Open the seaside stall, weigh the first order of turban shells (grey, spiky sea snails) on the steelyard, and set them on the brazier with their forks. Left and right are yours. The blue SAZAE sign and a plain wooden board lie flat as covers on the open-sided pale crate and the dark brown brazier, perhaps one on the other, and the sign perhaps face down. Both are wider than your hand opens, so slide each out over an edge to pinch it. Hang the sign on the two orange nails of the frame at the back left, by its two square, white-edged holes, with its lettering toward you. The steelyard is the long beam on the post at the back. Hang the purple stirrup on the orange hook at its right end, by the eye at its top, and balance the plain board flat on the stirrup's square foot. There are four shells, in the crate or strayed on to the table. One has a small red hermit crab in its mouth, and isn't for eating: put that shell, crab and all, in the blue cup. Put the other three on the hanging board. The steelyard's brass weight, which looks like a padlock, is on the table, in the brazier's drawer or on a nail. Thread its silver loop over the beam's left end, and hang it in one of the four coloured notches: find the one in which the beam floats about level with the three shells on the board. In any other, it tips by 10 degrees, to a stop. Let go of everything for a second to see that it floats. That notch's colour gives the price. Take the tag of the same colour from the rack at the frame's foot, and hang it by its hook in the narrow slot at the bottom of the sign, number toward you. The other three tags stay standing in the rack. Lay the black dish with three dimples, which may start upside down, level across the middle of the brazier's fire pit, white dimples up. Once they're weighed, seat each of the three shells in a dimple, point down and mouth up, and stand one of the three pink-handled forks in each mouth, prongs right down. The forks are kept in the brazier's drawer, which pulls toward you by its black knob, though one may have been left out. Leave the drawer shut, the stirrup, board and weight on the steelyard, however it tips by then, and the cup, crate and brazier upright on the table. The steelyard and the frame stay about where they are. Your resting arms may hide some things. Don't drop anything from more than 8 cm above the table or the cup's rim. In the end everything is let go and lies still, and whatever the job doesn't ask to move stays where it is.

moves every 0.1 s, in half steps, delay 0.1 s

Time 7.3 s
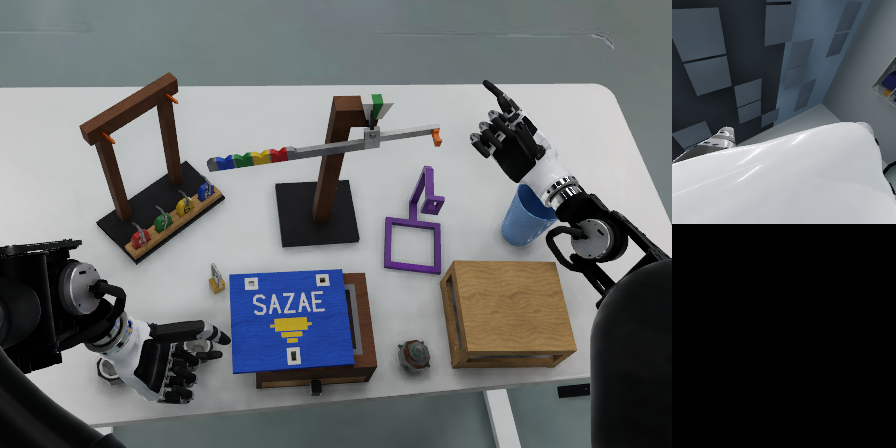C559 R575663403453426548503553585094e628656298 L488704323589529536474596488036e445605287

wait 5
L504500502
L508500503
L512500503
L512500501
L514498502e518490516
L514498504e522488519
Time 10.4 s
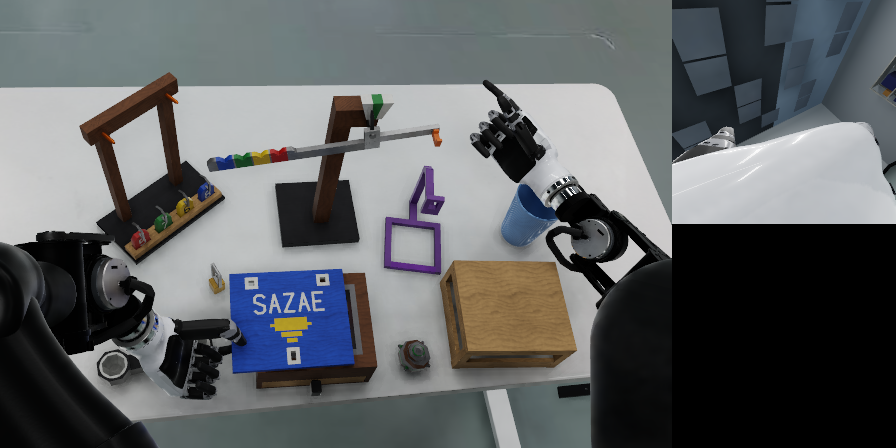C559 R575663403453426548503553585094e628656298 L495704324589529536474596488006e451602292

L500486500
L500470502
L500448504
L500436504
L501448506
L501464508e511468493
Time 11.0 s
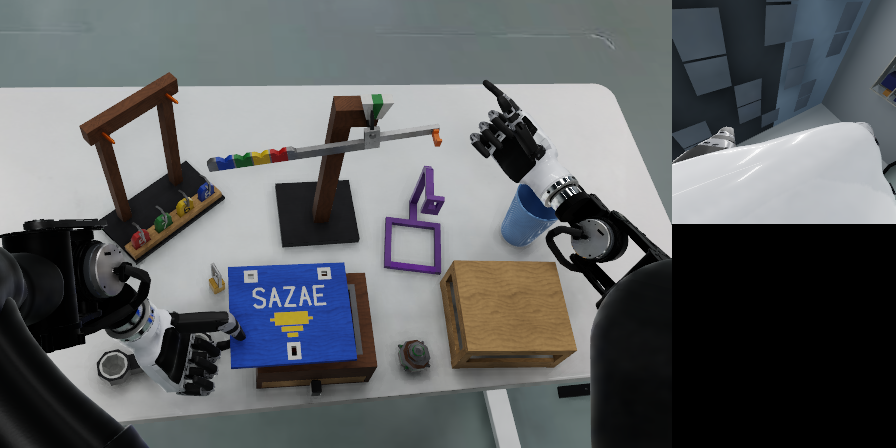C559 R575663403453426548503553585094e628656298 L495695324589530535473595487006e450596289

L501482504e514480502
L507490505
L508496503
L504498500
L504498500
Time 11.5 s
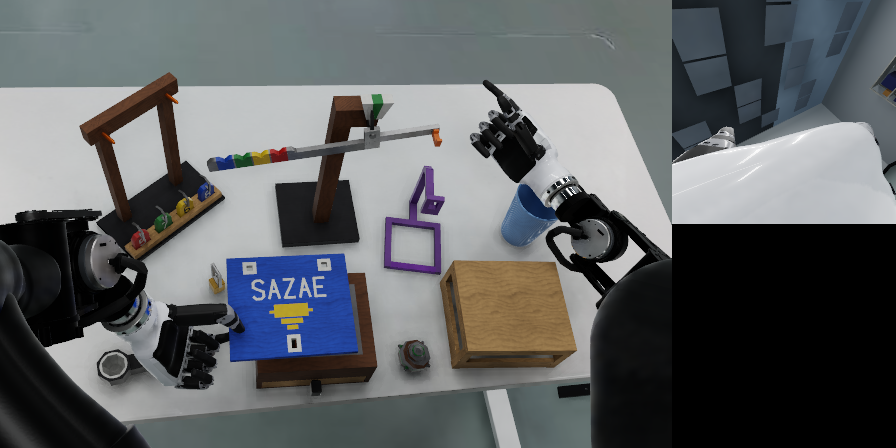C559 R575663403453426548503553585094e628656298 L495692324589529536473596488006e451593288

L504498500
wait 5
L487492504506500499498
L477484509510498499498
L443468521525494497498
L423452533539496495498
L401460534556498491498e447508437
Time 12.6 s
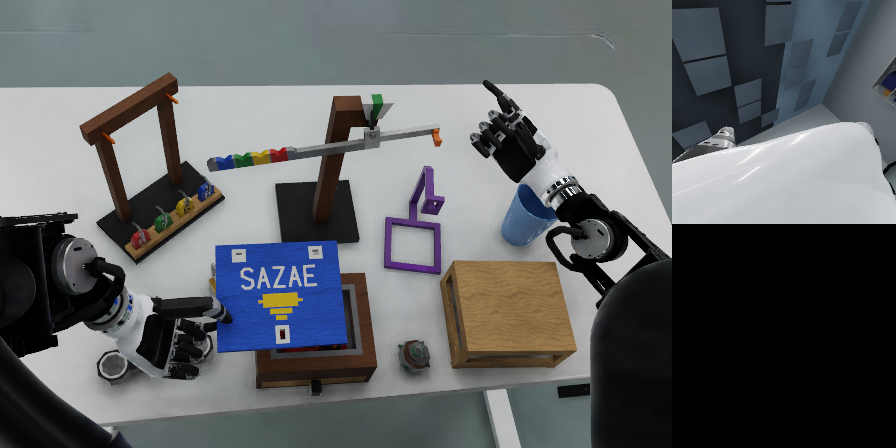C559 R575663403453426548503553585094e628656298 L486686328589521540476597504006e446593282

L393470533568502488498
L386482524568496486498
L386484522568488484498
L384490522562476483498
L386496524555470483498
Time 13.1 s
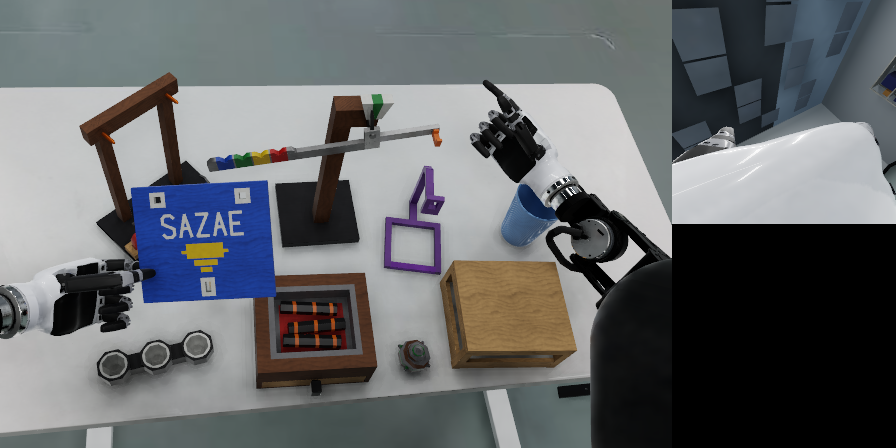C559 R575663403453426548503553585094e628656298 L465676338589484542486579559006e436602273

L397514536541464491498
L411530550531458498498e495582493
L457538555524454515498e492546485
L484552546518450530498
L518542551519448539498
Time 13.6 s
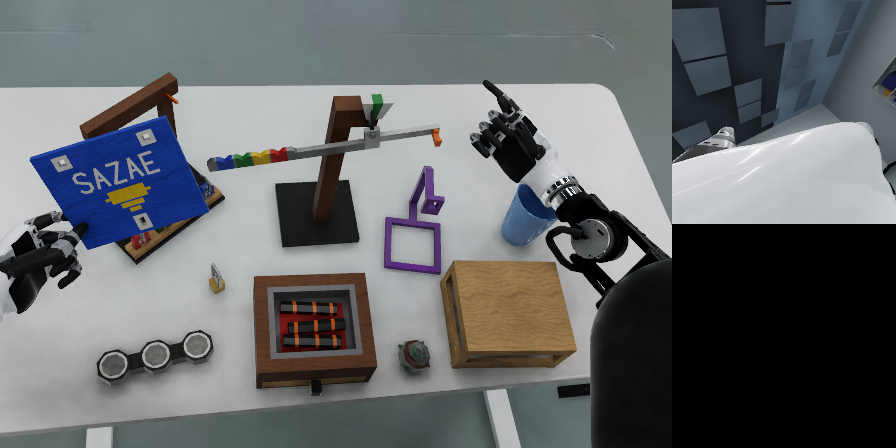C559 R575663403453426548503553585094e628656298 L445676352571465561460551576006e434620271

L529536560523444545498
L528554548517440544498
L525566543514436546498e540658473
L521566525508450533498e548638484
L517564510502466520498e549606494
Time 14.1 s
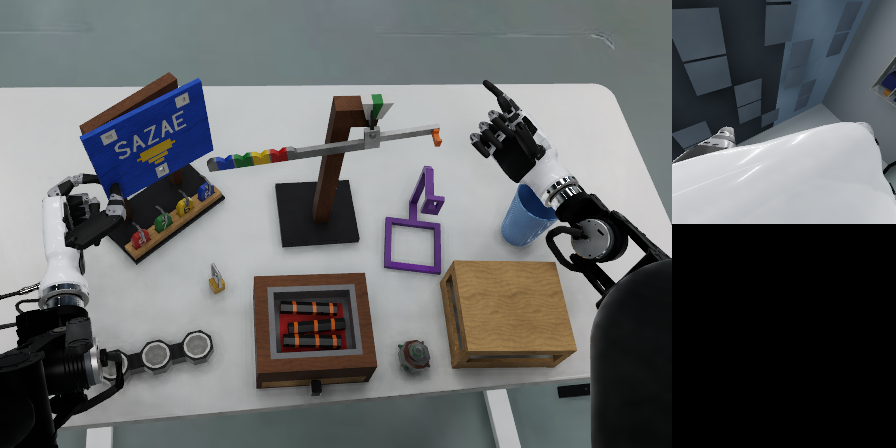C559 R575663403453426548503553585094e628656298 L451680370547471583415511552006e436638267

L512548497497486506498
L507522495
L499506496
L496502498
L496502498
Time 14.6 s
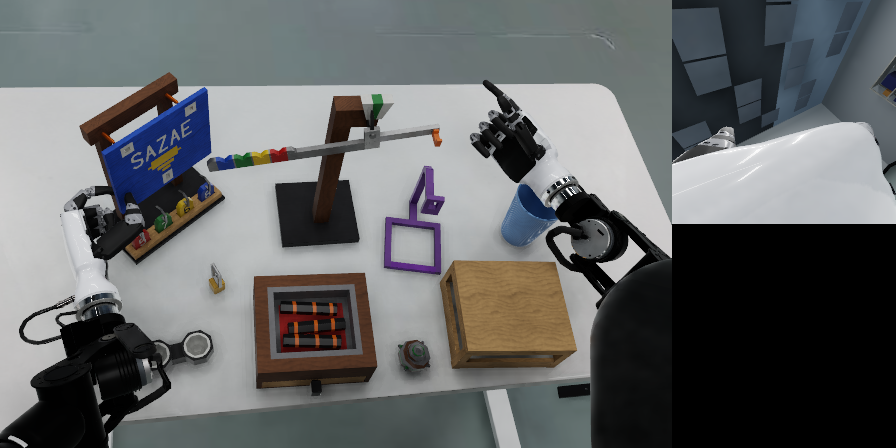C559 R575663403453426548503553585094e628656298 L452686370543473586412509547006e441649266

L496502498
L498502500
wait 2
L492502503
L483502508500502498498
L487500506
L496496503e501504494
Le501506494
L502506498
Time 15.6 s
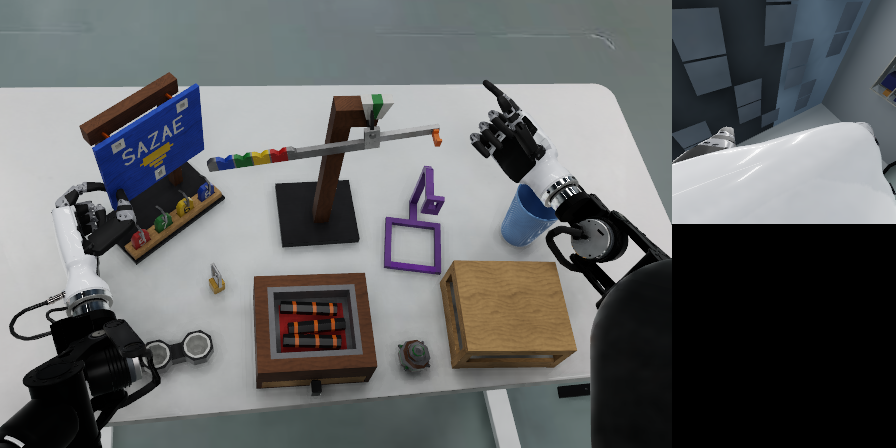C559 R575663403453426548503553585094e628656298 L449685371543472586412509547006e441649266

L504506499
L504504500
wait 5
L498498502
L496498501
L491498507
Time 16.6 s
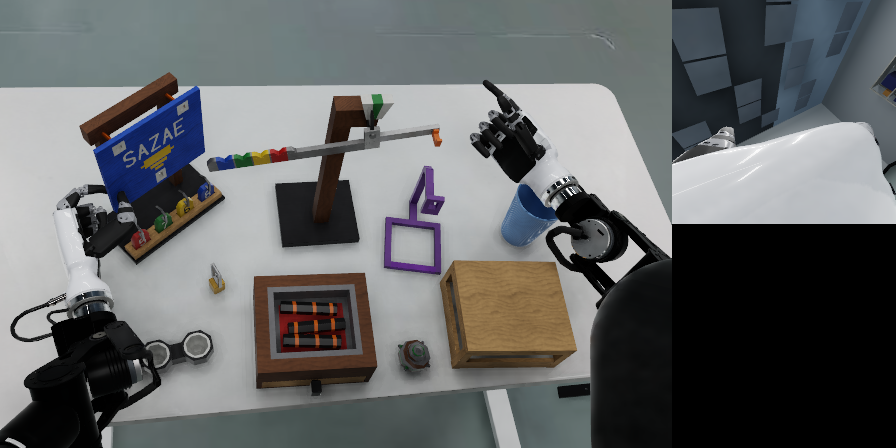C559 R575663403453426548503553585094e628656298 L450687371543473586413510547007e442650265

L484500512
L491500511e507514493
L497500506e505514489
L500504496
hold
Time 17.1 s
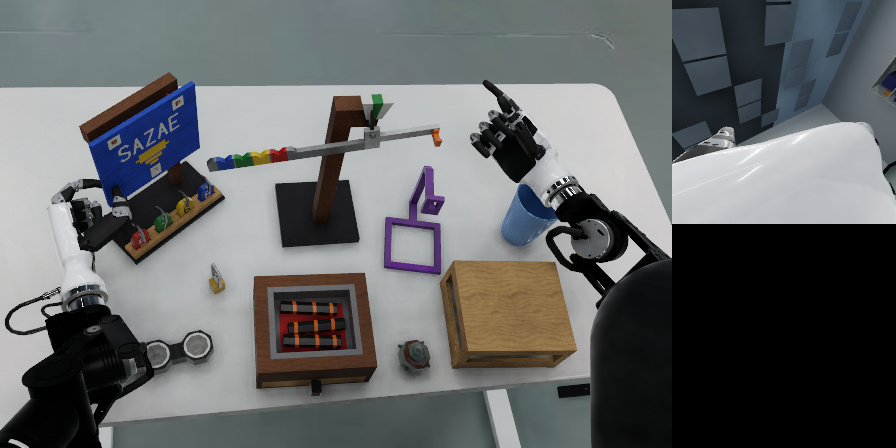C559 R575663403453426548503553585094e628656298 L448686373543473586413510547007e443651265

hold
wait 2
L496502503
L489502507
L489502509
L493502509
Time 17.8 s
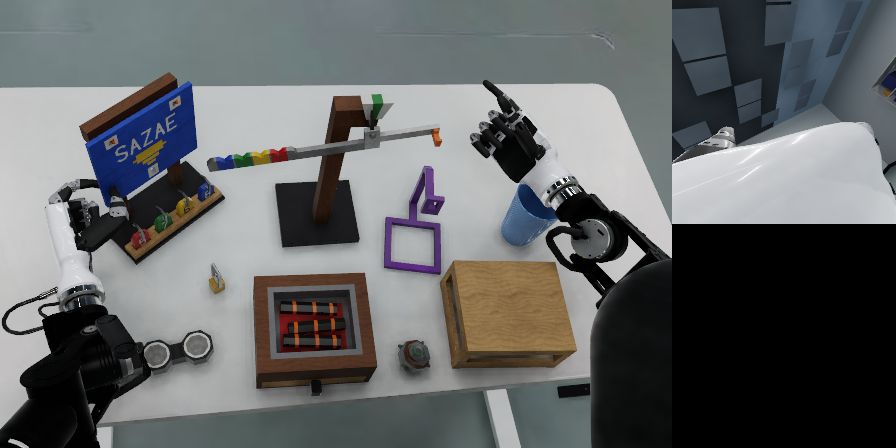C559 R575663403453426548503553585094e628656298 L447687373543473586413510547007e443652265

L497500508e509514493
L500500504e507514491
L500506498500498498527
L502502500500498500527
L500502500500498500516
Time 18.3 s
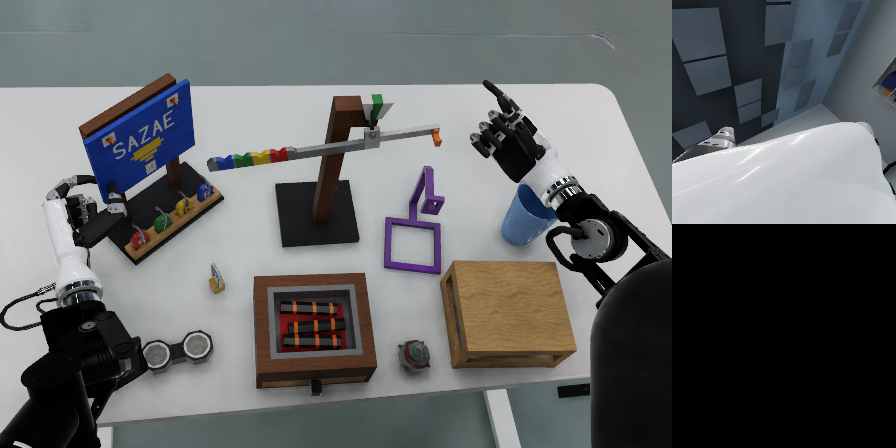C559 R575663403453426548503553585094e628656298 L446686374543473586412509547022e444653265

hold
hold
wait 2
L486504486
L473506473
L457510456
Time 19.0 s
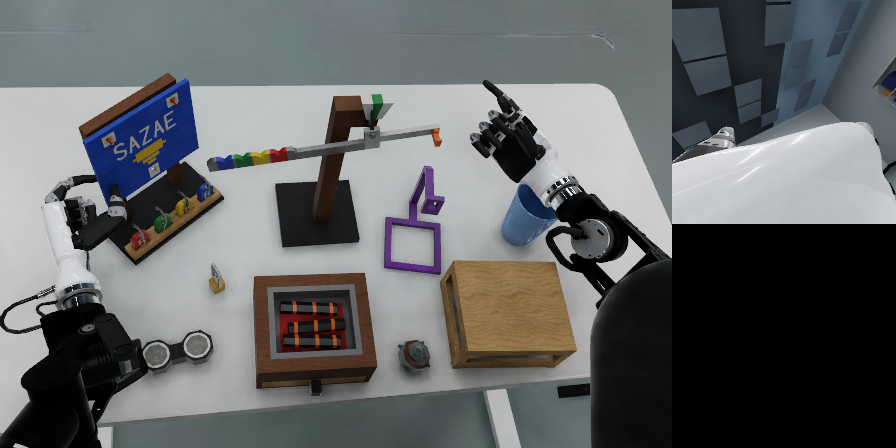C559 R575663403453426548503553585094e628656298 L445687373543472586412510547023e444654263

L448510447
L457510456e491504455
L469508472e498510464
L490516483
L499510492
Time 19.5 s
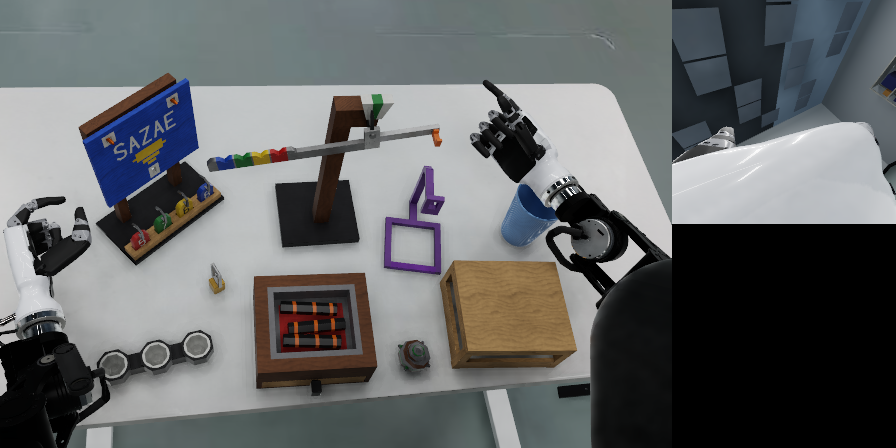C559 R575663403453426548503553585094e628656298 L435689364542473586412510546023e441654255

hold
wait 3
R499494488493500509500
R497486475488502517500
R495472445475504537488
R494460421461506554488
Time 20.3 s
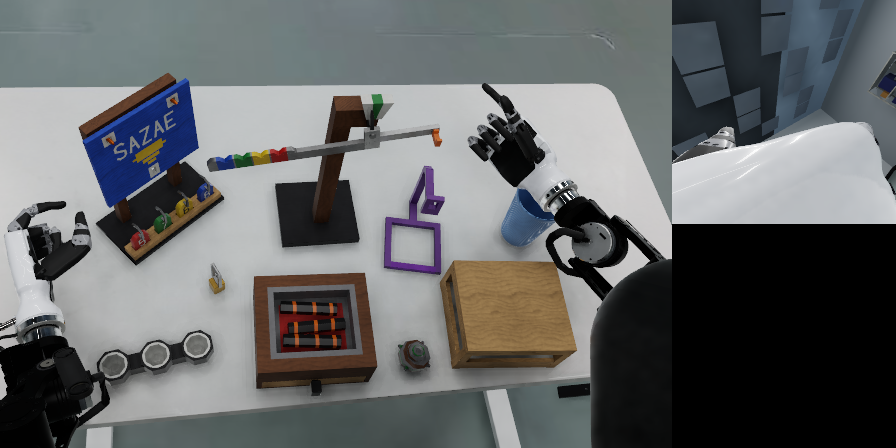C559 R575660399462425554498559581092e631658294 L436689363542473586412510546023e441654255

R487472412456502563489
R486486416456502565495
R481510425452502565491
R474518430452500567495
R473534438453500569493
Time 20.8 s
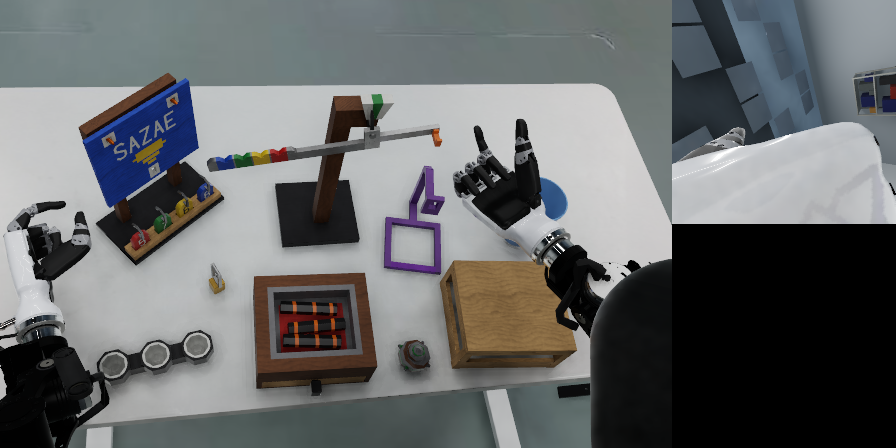C559 R572656380503444583461576552073e634669278 L436689363542473586412510546023e441654255

R473542444453500569495
R472556452453498571492
R471560458457498571495e472524452
R470574468457498571493e483514462
R471586476459498570495
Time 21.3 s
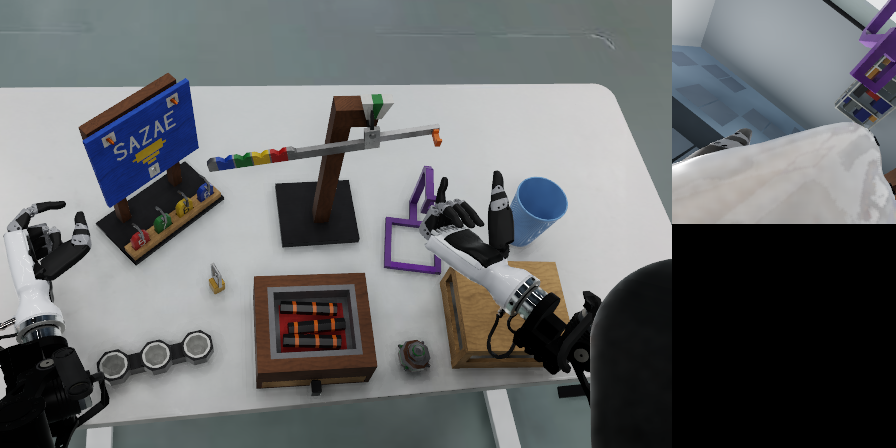C559 R565670368522497597414546521058e623678264 L436689363542473586412510546023e441654255

R471598488463498568493
R474604497466498566500e477508491
R484580500474500547500e495500507
R490552501485500526500
R496522503495500511500
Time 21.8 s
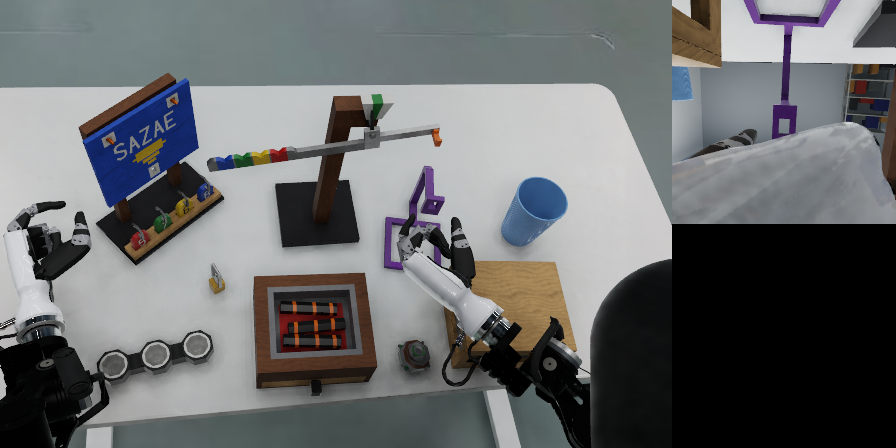C559 R560689366514530594401506513050e619680261 L436689363542473586412510546023e441654255

R498508502
hold
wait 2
R499500506
R501502512
R502504514
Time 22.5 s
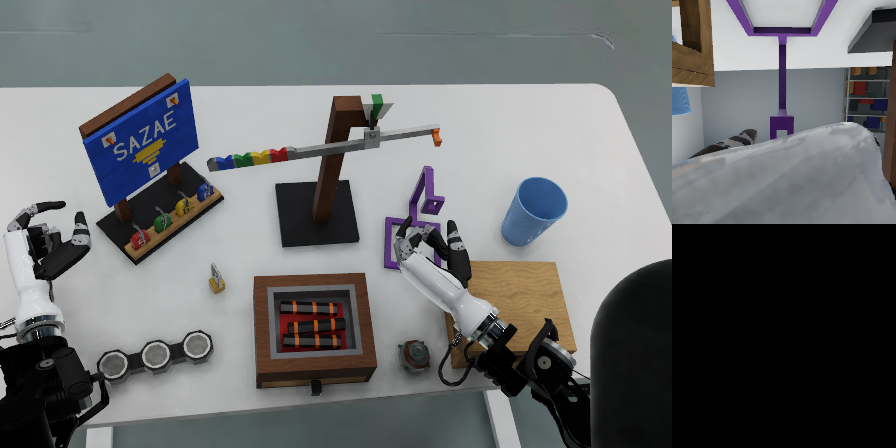C559 R560691368513532594401503513050e619680263 L436689363542473586412510546023e441654255

R501504510e521490525
R501504510e525488527
R502506514
R504506517
R501504510
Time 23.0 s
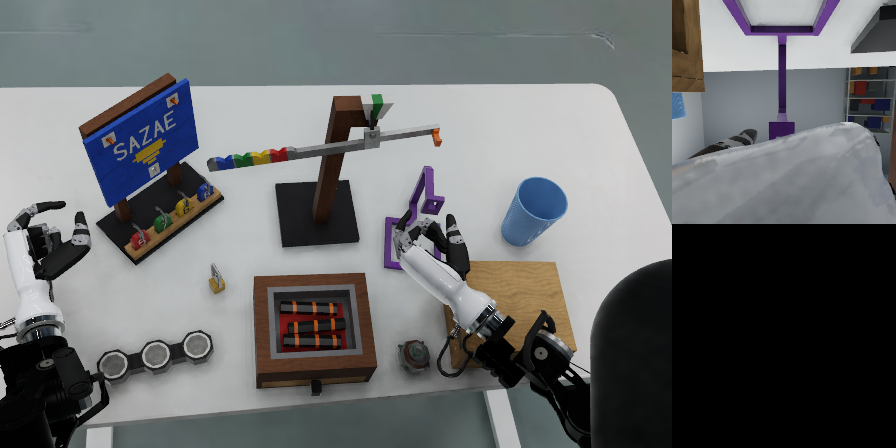C559 R560692371514532594401503513050e621679267 L436689363542473586412510546023e441654255

R501502510e512490520
R501504512e513488524
R504504515
R503504510
R501502506
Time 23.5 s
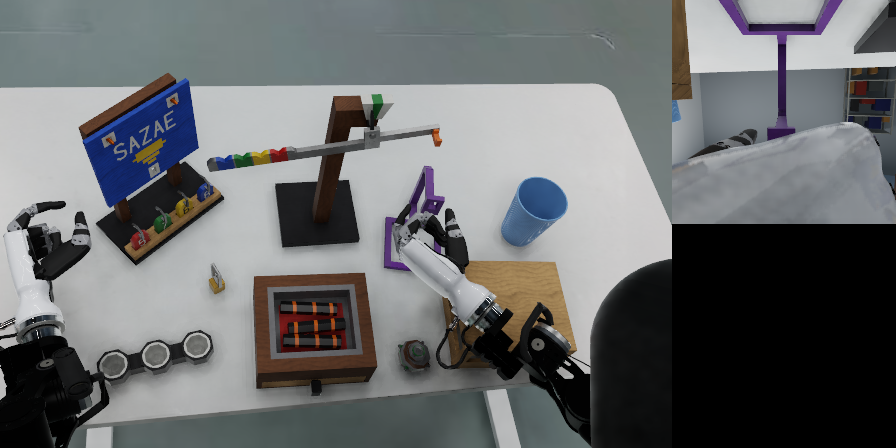C559 R560693374514532594401503513050e622677271 L436689363542473586412510546023e441654255

hold
hold
hold
hold
R500500500500500500460
R500500500500500500460
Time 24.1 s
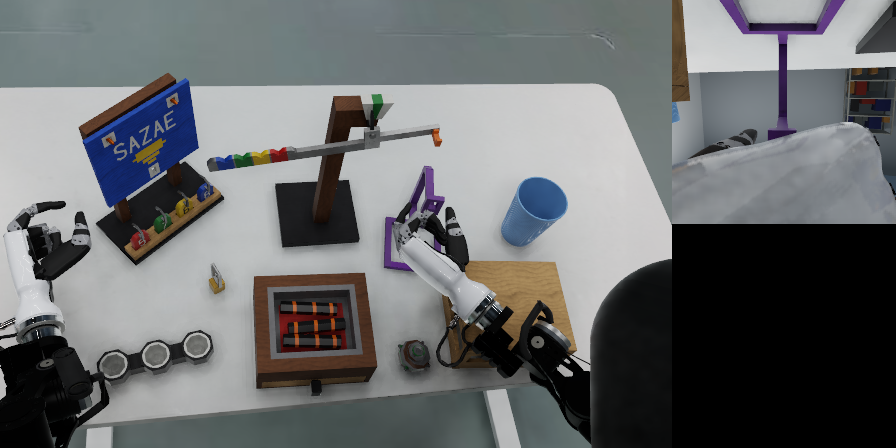C559 R560693374514532594401503513024e622677271 L436689363542473586412510546023e441654255

R500500500500500500480
R500500500500500500481
R500500500500500500481
R500500500500500500481
R500484500
R500470500
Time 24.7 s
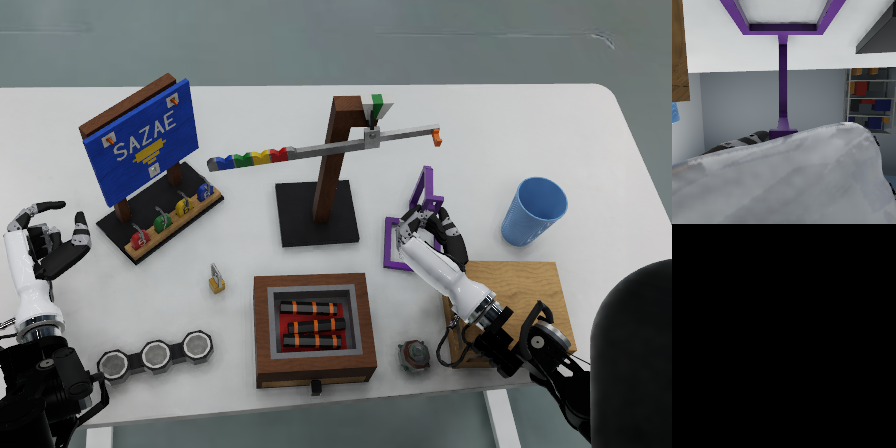C559 R560693374514532594401503513025e622677272 L436689363542473586412510546023e441654255

R502448500
R504440500
R502450500e523488511
R502468500e523488513
R502484500
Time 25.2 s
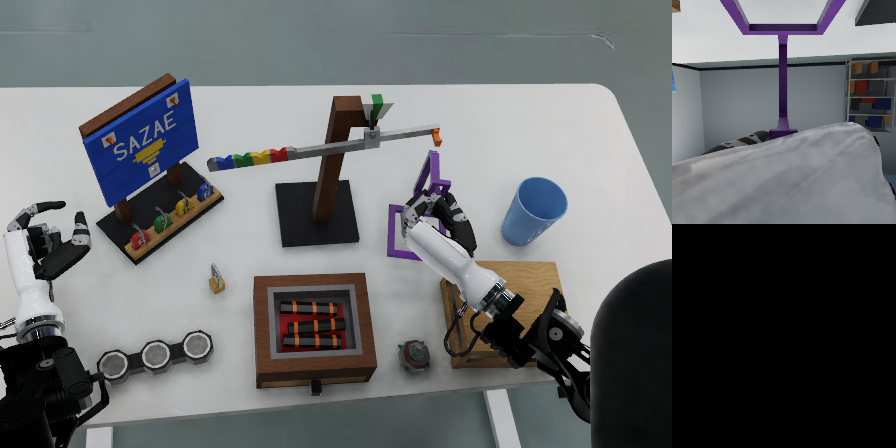C559 R560682374513532594401503513025e625676272 L436689363542473586412510546023e441654255

R502492500
hold
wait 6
R499486496506498497490
R497472494515496494490
R490440485525488491490
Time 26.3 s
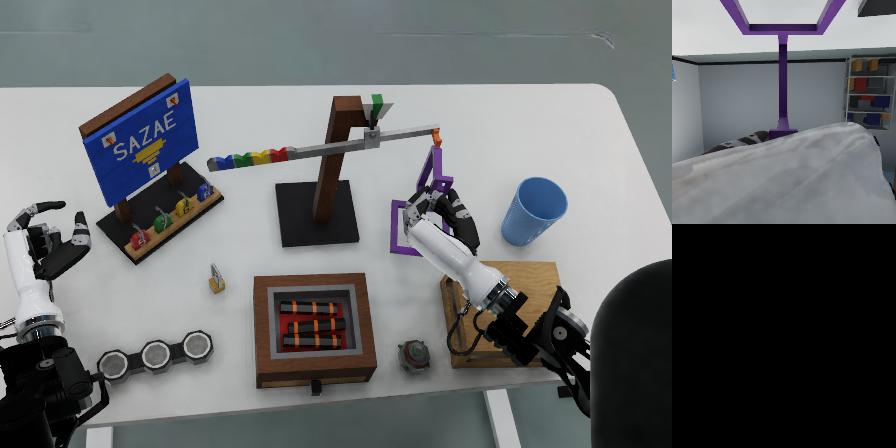C559 R560678373513527596401505512025e628674274 L436689363542473586412510546023e441654255

R483414478530484488490
R474408483506478497490
R469418492479472506490
R480436502477478509490
R489458505483488508490
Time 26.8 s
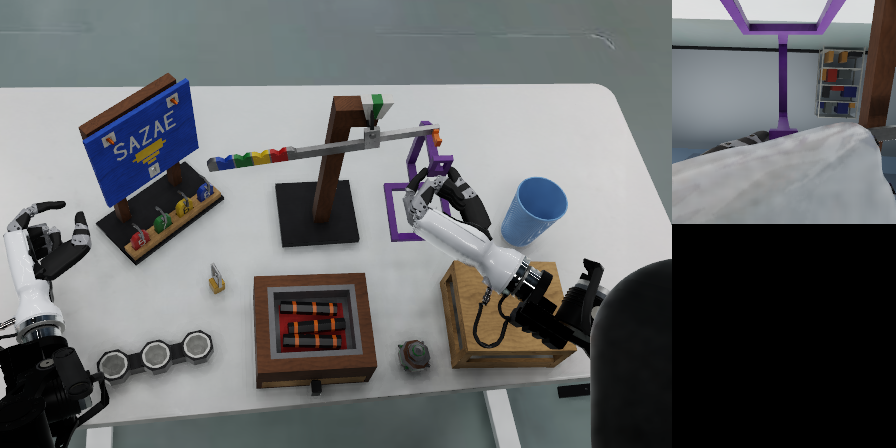C559 R554659370494528596400504493025e632670278 L436689363542473586412510546023e441654255

R498484504492496503490
R500490502
hold
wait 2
R499498506
R499498512
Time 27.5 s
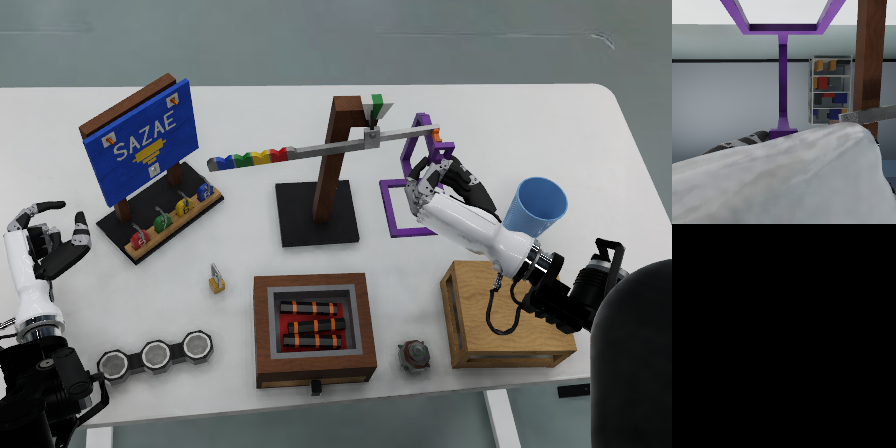C559 R554657371492532594400502491025e632668281 L436689363542473586412510546023e441654255

R496500520
R493500521
R493498521
R493498521
R494500513
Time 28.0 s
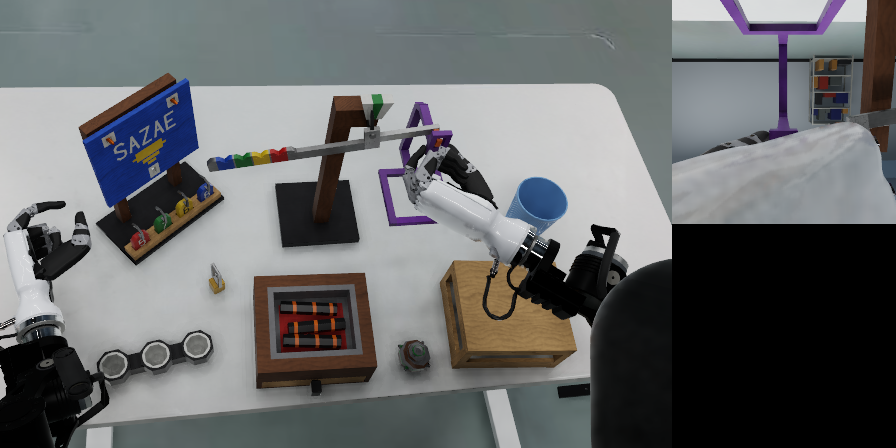C559 R553657376492532595400502491025e631667284 L436689363542473586412510546023e441654255

R496500503
hold
hold
R496506498498498498490
R496512498496498498490
R498512500
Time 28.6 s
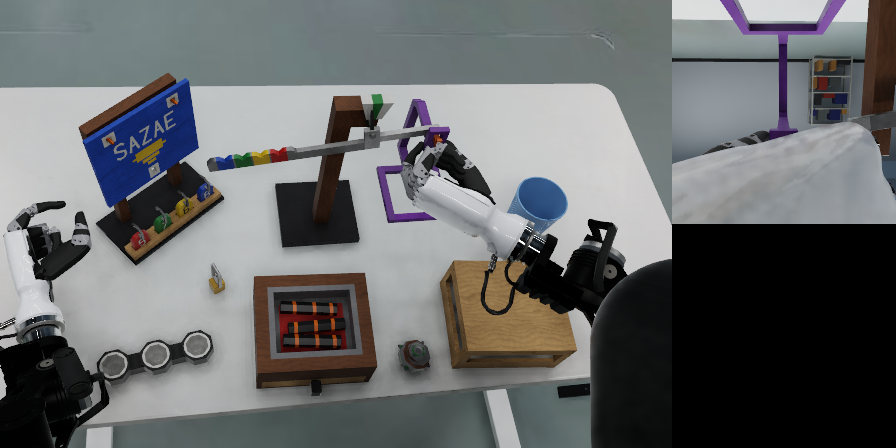C559 R553658376492532594400503491025e630667285 L436689363542473586412510546023e441654255

R498510500496500500490
R498506500
R498504500
R498502500498500500528
R498502500498500500528
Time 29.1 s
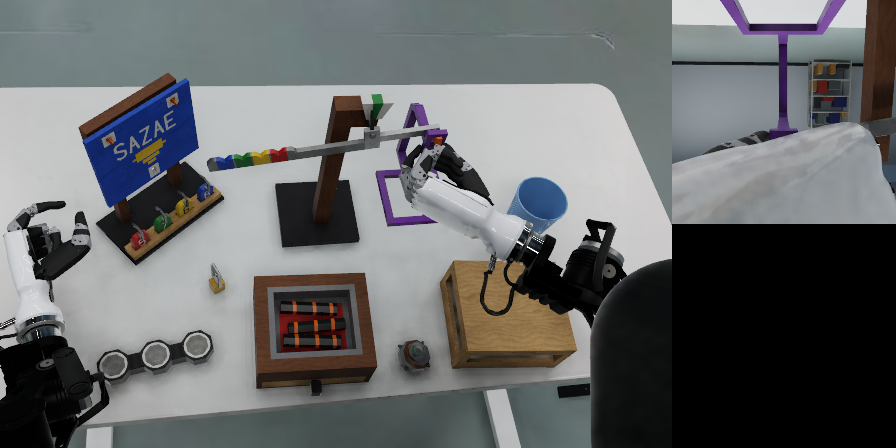C559 R553659376492534594401503490025e630667285 L436689363542473586412510546023e441654255

R498502500498500500519
R498500500500500500505
hold
hold
hold
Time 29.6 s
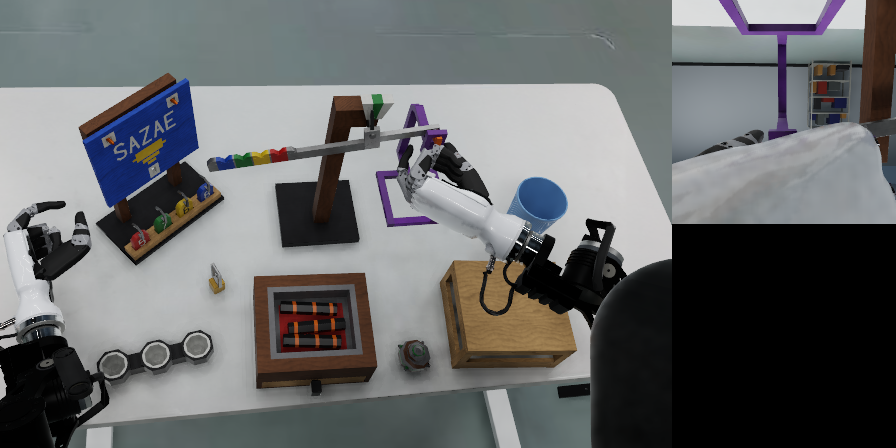C559 R552659376492534594401503490042e630667285 L436689363542473586412510546024e441654255

R502496486
R503492472
R509488459e527500479
R512484451e531498474
R509490461
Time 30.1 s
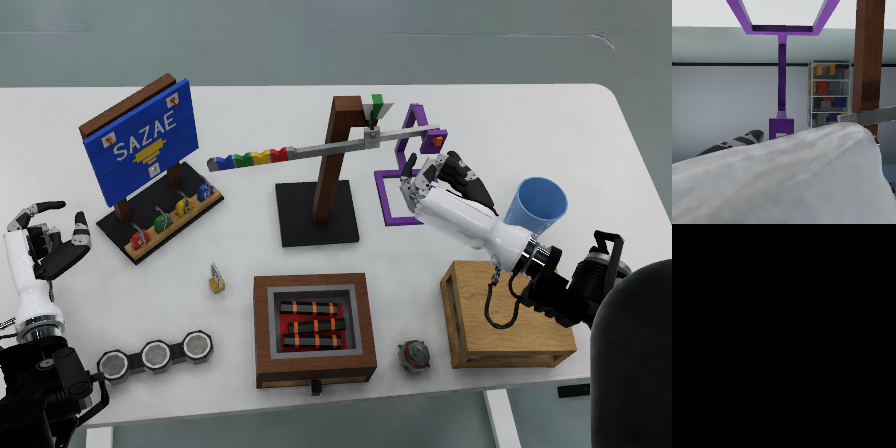C559 R553657370492534594401503490042e632668282 L436689363542473586412510546024e441654255

R505494474
R505498491
R504500499
R504502500
R504502500
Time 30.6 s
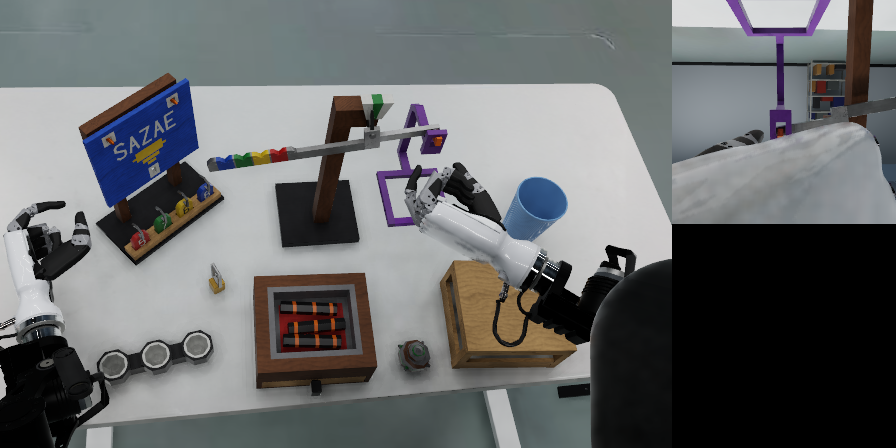C559 R553656366492534594401503490042e635668280 L436689363542473586412510546024e441654255

R504502500
hold
hold
hold
hold
